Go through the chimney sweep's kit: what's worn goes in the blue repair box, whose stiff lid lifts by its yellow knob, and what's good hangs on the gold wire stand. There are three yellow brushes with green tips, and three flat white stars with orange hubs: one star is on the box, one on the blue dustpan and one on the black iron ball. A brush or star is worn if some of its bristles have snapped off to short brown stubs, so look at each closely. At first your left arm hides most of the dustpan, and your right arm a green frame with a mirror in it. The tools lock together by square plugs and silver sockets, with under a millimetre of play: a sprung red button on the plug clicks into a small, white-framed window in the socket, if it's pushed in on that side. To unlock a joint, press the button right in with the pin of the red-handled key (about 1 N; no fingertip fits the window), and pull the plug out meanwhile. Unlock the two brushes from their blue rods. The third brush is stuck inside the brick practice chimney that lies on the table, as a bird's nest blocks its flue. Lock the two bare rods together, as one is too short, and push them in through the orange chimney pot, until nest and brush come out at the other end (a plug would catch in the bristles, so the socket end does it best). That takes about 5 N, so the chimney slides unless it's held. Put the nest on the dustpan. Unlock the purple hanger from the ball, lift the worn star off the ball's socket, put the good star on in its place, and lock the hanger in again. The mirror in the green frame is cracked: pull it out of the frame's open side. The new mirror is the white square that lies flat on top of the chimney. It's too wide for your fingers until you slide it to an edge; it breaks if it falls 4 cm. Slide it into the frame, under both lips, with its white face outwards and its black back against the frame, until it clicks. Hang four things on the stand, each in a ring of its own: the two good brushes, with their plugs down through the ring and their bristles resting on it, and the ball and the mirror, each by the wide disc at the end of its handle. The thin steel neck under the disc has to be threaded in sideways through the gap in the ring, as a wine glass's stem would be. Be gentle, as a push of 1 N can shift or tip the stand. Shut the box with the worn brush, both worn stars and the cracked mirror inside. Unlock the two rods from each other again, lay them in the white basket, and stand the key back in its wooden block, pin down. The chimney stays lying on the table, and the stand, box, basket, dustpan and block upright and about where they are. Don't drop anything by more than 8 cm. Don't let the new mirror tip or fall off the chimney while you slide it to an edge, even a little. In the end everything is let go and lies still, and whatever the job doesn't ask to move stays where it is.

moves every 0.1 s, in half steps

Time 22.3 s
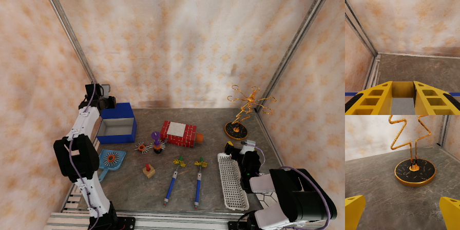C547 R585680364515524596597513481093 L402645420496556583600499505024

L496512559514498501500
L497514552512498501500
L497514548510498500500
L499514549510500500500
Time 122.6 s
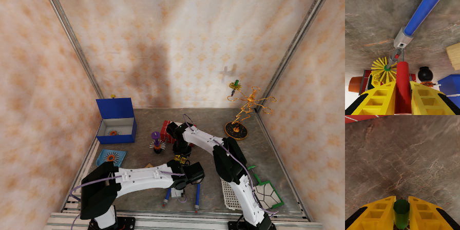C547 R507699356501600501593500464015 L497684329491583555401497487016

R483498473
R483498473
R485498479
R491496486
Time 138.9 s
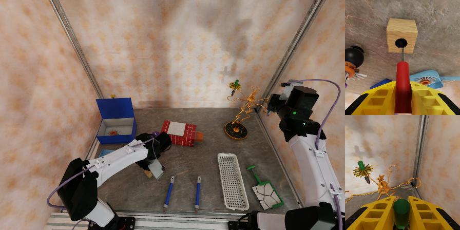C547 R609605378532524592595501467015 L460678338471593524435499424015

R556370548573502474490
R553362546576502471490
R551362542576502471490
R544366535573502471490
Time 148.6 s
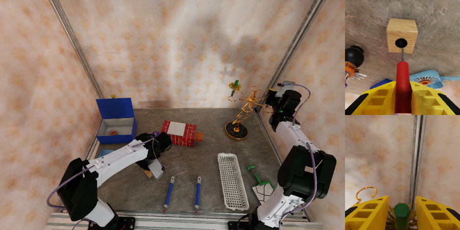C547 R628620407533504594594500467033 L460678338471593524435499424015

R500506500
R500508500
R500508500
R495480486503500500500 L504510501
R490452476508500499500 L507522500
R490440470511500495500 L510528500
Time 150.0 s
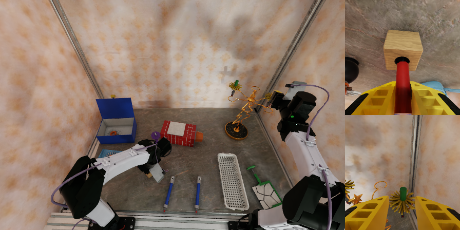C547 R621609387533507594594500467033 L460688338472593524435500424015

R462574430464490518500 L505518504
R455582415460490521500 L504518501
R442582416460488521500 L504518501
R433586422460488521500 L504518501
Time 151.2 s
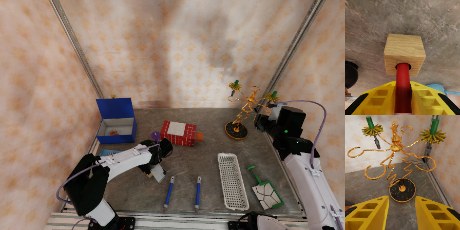C547 R596627364518545588597507477033 L461690338471593523436499423015

R453580439466500512500
R454580437466500512500
R453586436463502513500
R440594426459500515500
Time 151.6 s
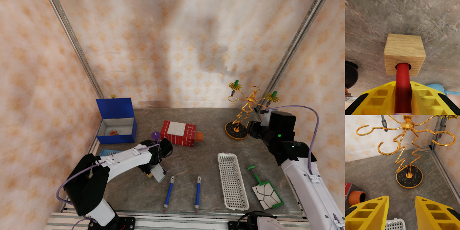C547 R587633358513554583597509479033 L461690338471593523436499423015

R457580437465502511500
R462580433465502511505
R460582429463502510505
R445592423459500512500
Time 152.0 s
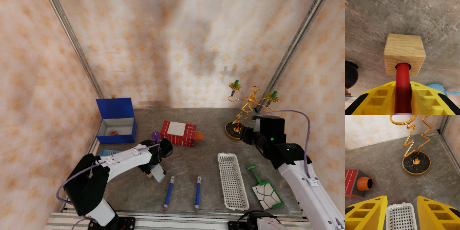C547 R579639353508563577597512480037 L461690338471593523436499423015

R461578432464502508500
R465578430464504508500
R463580426462504507500
R450588419460500508500
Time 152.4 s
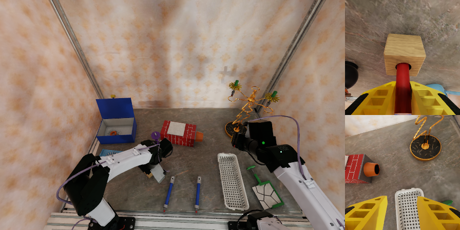C547 R570646347502571571597515482037 L461690338471593523436499423015

R469576428465502507500
R474574427464504506500
R469576423464504506500
R454582417461502506500
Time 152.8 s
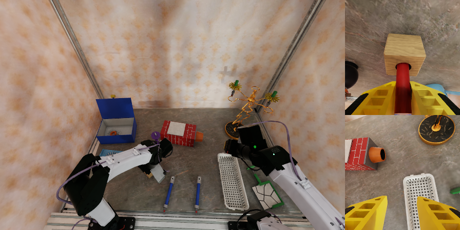C547 R561652341496577563597519483037 L461690338471593523436499423015

R471574427463502503500
R479574427463506503500
R474578424462504502500
R460590416456502503500
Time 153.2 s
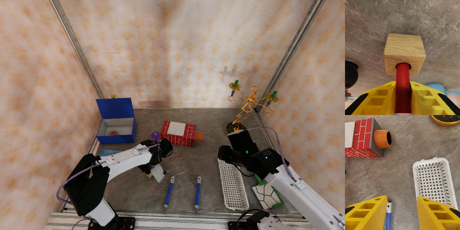C547 R553657335491582556596522483037 L461690338471593523436499423015

R476580428461502499500
R480580429460504498500
R475580422457502501500
R459588413453498503500
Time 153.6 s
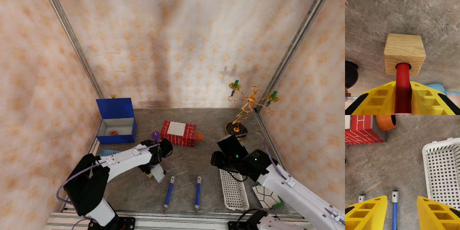C547 R545663330487587548595524482037 L461690338471593523436499423015

R475576422458500499500
R478574422460500501500
R475574420459500502500
R463584411456498503500
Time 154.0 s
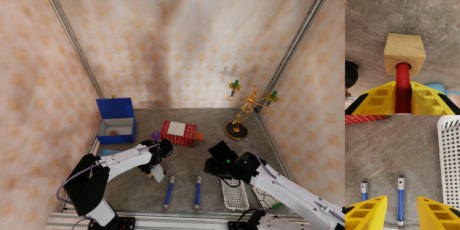C547 R538670323483591537595525482037 L461690338471593523436499423015

R476570428461500499500
R473566431464500501500
R468562435465500504500
R465566430465498504500
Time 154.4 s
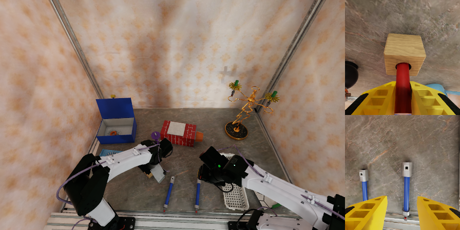C547 R531677317479594526595526481037 L461690338471593523436499423015

R472564433466498502500
R487560443470500498500
R498558452470502493500
R505558456473502490500
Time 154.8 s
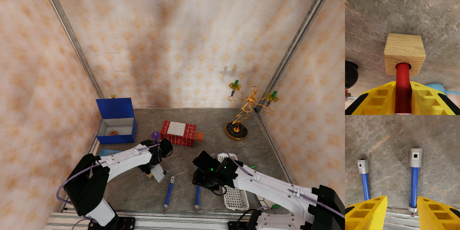C547 R525682313477596518594527479037 L461690338471593523436499423015

R512556457474500488500
R515550456477500488500
R517546456477500488500
R519544457478500486500
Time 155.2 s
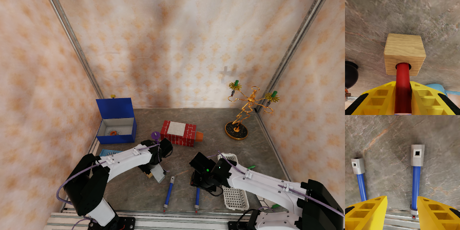C547 R523686313478596515594525478037 L461690338471593523436499423015

R522544457476500485500
R522544457476498485500
R523538458479498487500
R524530460481500489500
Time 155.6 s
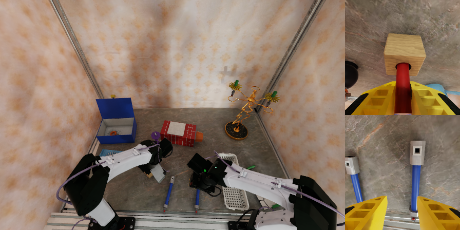C547 R523689312480597512595522478037 L461690338471593523436499423015

R525526462483500490500
R527526460483500490500
R528526461483500490500
R528526461481500489500
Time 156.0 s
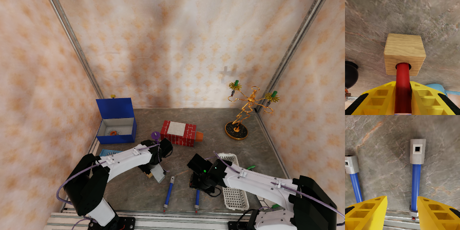C547 R523690311480597511595522477037 L461690338471593523436499423015

R526522464484500488500
R519514474489500492500
R520510480490500493500
R518506486493500492500
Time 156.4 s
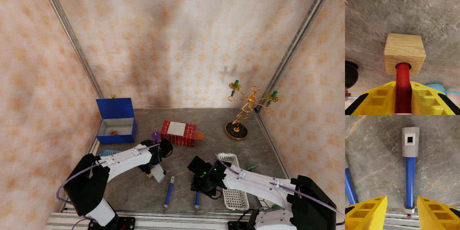C547 R524691308482598506595519477037 L461690338471593523436499423015

R510502493496500495500
R507500498
hold
hold
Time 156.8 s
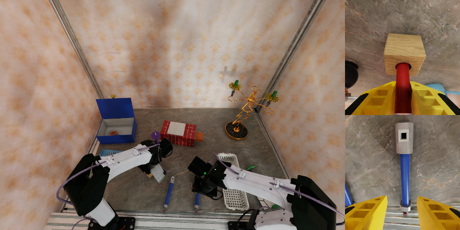C547 R526692307484599504596517477037 L461690338471593523436499423015

hold
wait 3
L500500500500500500521
L500500500500500500521
L500500500500500500518
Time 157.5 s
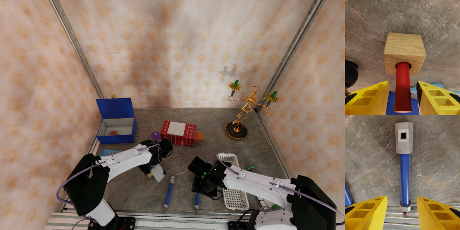C547 R526692307484599504596516477037 L460690338470593524436499423035

hold
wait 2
L501456498
L501410498
L507408488505488494500
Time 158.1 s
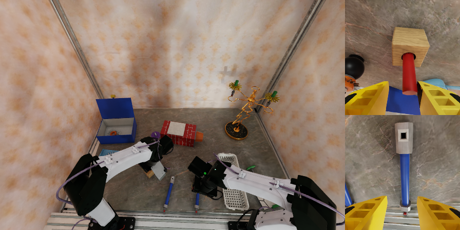C547 R526692307484599504596516477037 L462683340472593525436501423035

L502430470511478488500
L499464450512468484500
L503480448517460480500
L502492450518454476500
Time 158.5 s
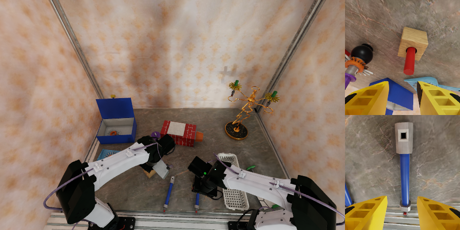C547 R526692307484599504596516477037 L465677336476593529446513417035

L504498451517452473500
L507498456520450470500
L514496461520450465500
L519496464522450464500
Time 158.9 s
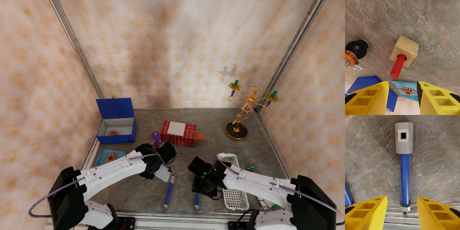C547 R526692307484599504596516477037 L466677329480593532466524409035

L521496468521450461500
L522496469521450458500
L521496471519450457500
L523496472517450456500
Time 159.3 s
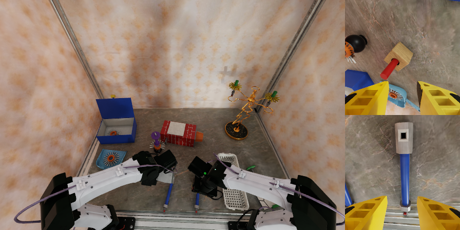C547 R526692307484599504596516477037 L469677323487592536490535407035

L523496472516450455500
L526498472514450453500
L526498472513450452500
L526502472510450453500
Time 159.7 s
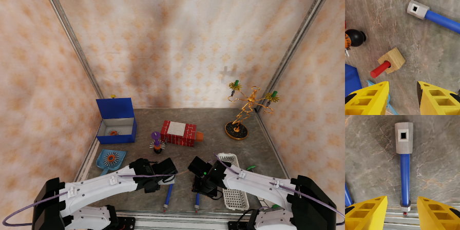C547 R526692307484599504596516477037 L472677318495592539515539409035

L526504472508450451500
L527510473507450450500
L527512473505450449500
L529512474503450448505
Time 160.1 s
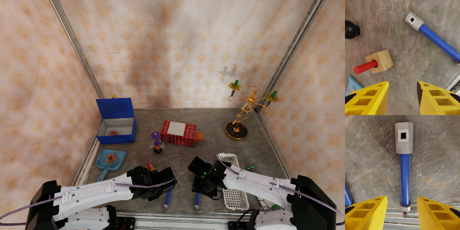C547 R526692307484599504596516477037 L475679312503591541540536416036

L532512474502450447505
L533510475500450446500
L533510475500452446500
L533510475497452446500
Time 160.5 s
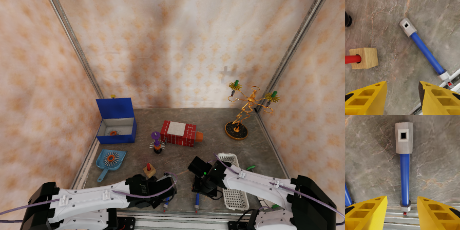C547 R526692307484599504596516477037 L478682307512590542562526426040

L533510475496452445500
L533508475493452445500
L533508475491452444500
L535508476488452445500
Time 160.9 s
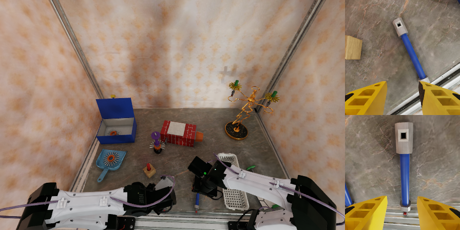C547 R526692307484599504596516477037 L481685302521589541579510440040

L535508476488454445500
L536508477486454445500
L535508476484454447500
L529500487487464456500
